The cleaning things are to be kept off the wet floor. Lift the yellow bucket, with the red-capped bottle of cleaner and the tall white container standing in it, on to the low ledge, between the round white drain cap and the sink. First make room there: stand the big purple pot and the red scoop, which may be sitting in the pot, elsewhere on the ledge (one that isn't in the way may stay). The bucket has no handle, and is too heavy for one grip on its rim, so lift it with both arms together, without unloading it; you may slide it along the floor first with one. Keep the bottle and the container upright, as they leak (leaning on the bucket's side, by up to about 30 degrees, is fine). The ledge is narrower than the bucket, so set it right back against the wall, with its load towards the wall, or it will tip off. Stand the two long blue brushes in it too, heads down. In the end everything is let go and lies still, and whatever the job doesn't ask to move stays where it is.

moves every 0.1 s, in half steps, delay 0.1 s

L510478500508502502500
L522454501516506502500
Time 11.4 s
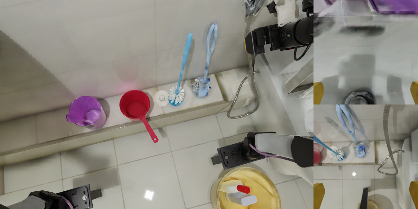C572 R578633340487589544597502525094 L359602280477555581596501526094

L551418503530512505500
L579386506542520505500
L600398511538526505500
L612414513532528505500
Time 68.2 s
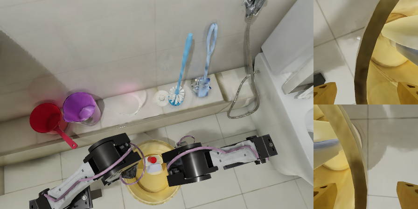C572 R531768262489599509596508526066 L465766257514598513599488491066

R480516508503500507500 L498524502
R484516509503500507500 L494522501
R486516509503500505500 L492522498
R490518508 L492522498
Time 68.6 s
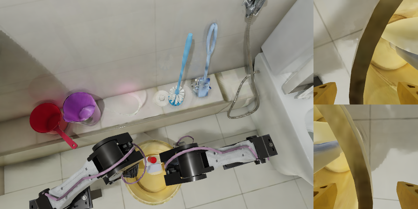C572 R529771262488599509596509526066 L466769258514598513599487491066

R488512506 L493518496
R490506506503500505460 L493512496497500503460
R492502506503500505460 L491506496497500503460
R492500506503500505460 L491506496497500503460
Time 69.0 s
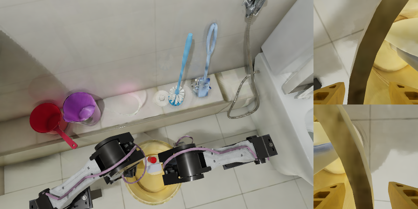C572 R529772262488599509596509526037 L466771258514598514599488491037

R492500506503500505474 L495504497498500502473
R494500507503500505484 L500504498498502498483
R495500505503496505484 L502502498498504498484
R495500505503496505484 L502502498498504498484
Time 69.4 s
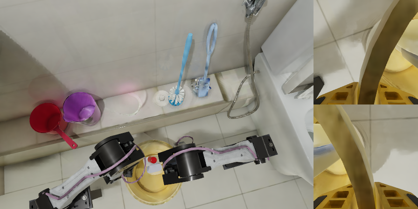C572 R529772262488599509597510524017 L464771258511598513599489493017

R495500505503494505490 L502502498
R495500505503494503490 L502504498
R495500505503494503490 L502502498
R495500505503494505490 L502502498
R493500505503494505490 L503502497
R495500505503494505490 L502502498
R495500505503494503490 L502504498
R495500505503494505490 L502502498
R493500505503494505490 L502502498
R495500505503494505490 L502502498
R495500505503494503490 L503504497
R495500505503494503490 L503504497
R493500505503494505490 L502502498
R492482508503494505490 L500484500
R490464510503492505490 L498466500
R487434513505492505490 L496436499500502500490
R486408515505490505490 L494408501
R486388517505490503490 L492388500500502500490
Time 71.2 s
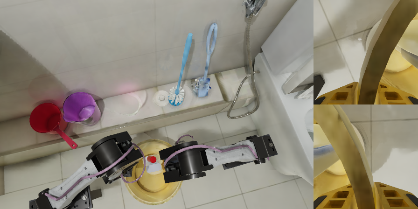C572 R528768263487599509596510524017 L464767258511598514599489495017

R483382521505488503490 L491384502500502500490
R483380521505488503490 L491382502500502502490
R485380521505488503490 L493382503500502502490
R485380519505488503490 L488384499499500504490
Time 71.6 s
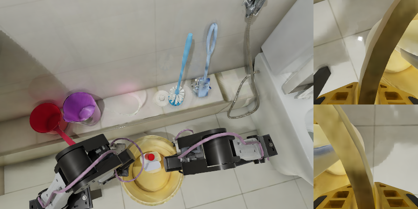C572 R526750265486599510596511527017 L462749259511598515599490497017

R487382520506488501490 L486384499
R487382520506488501490 L484384496497500503490
R487382520506488501490 L484384498
R484380525506488501490 L483384502497500503490
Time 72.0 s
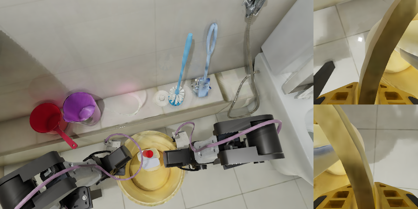C572 R524731268485598510595512530017 L461728260510598517599490500017

R483380529506488501490 L484384509
R478384544506488501490 L481388522499502506490
R473386555506488501490 L476390532499502506490
R468400571505486503490 L472402549499502506490
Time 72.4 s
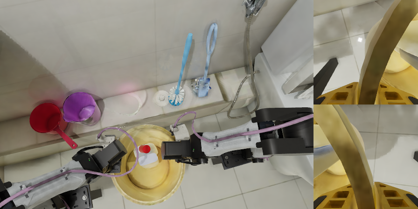C572 R522715273485598510594511532017 L458712263509598517599490504017

R463408580507488504490 L470410561499504506490
R460426585507488506490 L470430569499506504490
R460438587507488506490 L469442571499506504490
R466454566505490507490 L477460554500506502490
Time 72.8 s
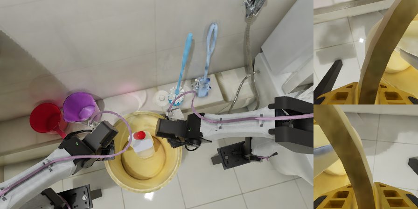C572 R517705286485598511593511535016 L454702274508598518599491506017

R465468566505490507490 L477474554498506502490
R461474571503490507490 L476480560498506502490
R463476563505490507490 L479482555500508502490
R460476575506490508490 L477482565502506502490
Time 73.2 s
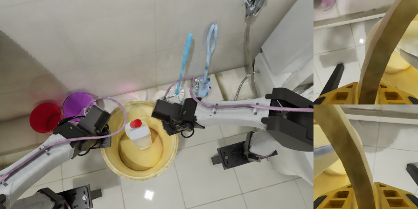C572 R515705295485598509593511535016 L451701282508598516599491507017

R459478581508490508490 L476482570503506503490
R461478571508490508490 L479482563503508503490
R459478579510492509490 L476482570505508503490
R458476585510492509490 L475482574505508503490
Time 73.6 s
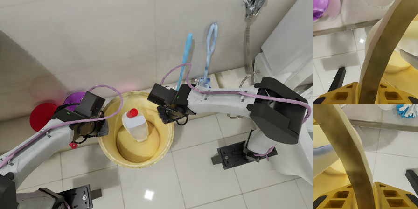C572 R511706305485598508592511537016 L447702292507599515599491509017

R460476577510492509490 L477482566503508503490
R458476585510490509490 L475480574505508503490
R457474589510492509490 L474480576505508503490
R460474577510492509490 L479480565505508503490
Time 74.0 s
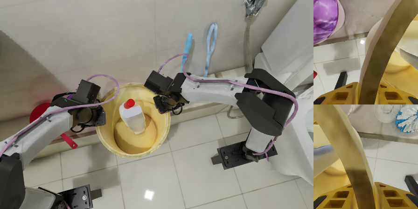C572 R507707316485599507592512537016 L444703302507599515599491510017

R462474576512492509490 L481478565505508503490
R465472572512492509490 L481478563505508503490
R465474574510492509490 L481480565506508501490
R463476574512492509490 L481482563508508502490
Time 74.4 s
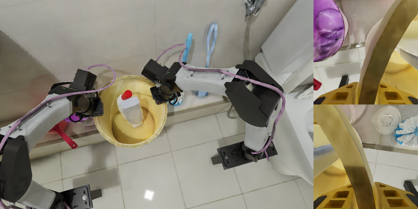C572 R504708325485599507592512538016 L441704311507599515599492510017

R466480566512492509490 L485484558508508502490
R470482561510494509490 L488488555506508501490
R474488551510494509490 L492494545506508501490
R476490542512494509490 L494496534506508501490
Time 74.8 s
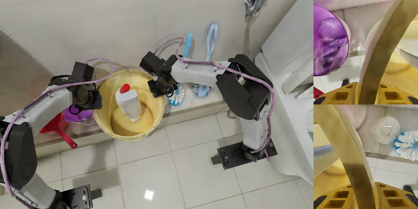C572 R502711331485599507592512538016 L439707317507599514599492511017

R478494532512494509490 L495498523508508502490
R477494528512494509490 L495500521508508502490
R480492526512494509490 L495496521510508502490
R480492526512494509490 L496498520510508502490
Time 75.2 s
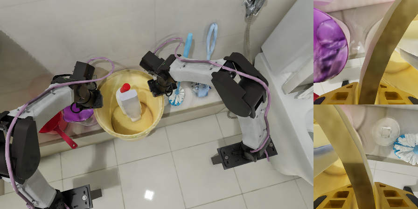C572 R502714332485599506592512538016 L439710318507599514599492511017

R480494524512494509490 L496498518508508502490
R483496523512494509490 L496500518508508502490
R483492523512494509490 L496496518508508502490
R483492521512494509490 L496496516508508502490
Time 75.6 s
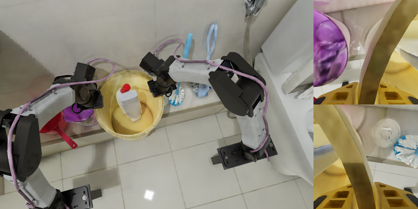C572 R502715332485599506592512538016 L439712318507599514599492511017

R481498520512494509490 L496502516508508502490
R483500521512494509490 L496504516508508502490
R483500521512494509490 L496504516508508502490
R483500521512494509490 L496504516508508502490
R483500521512494509540 L496504516508508502540
R483500521512494509540 L496504516508508502540
R483498521510494509540 L497502514506506501540
R486498515509496506516 L494504499500502502515
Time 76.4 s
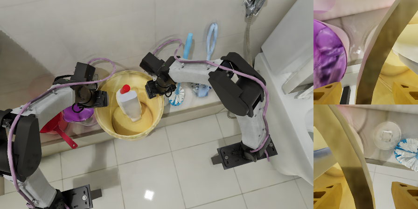C572 R501716333483598508591512540057 L439711321508598518599491506057

R491498512505498505510 L494506490495498503510
R494498509 L495506487493496503500
R496500507 L495506487493496503500
R497500505 L495506485492496500500
